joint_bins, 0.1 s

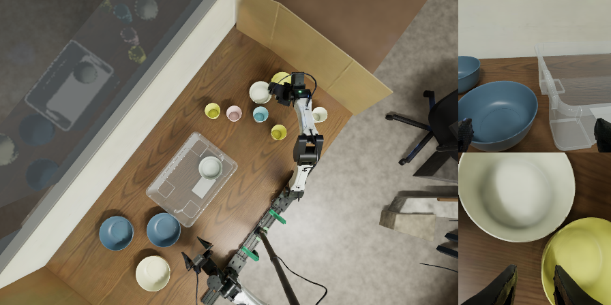R joints -51 126 101 -46 -19 -71, 354 -610 94, 45 -3 -89, 32 -93 19, 29. L joints -5 -1 1 -7 5 0, 241 222 180, 98 -14 -12, -14 -99 1, 93. Camera 307 -146 1443, 5 -6 -100, -79 -61 0

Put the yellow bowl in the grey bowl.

126 131 128 130 128 126 81 128 128 128 128 128 128 255
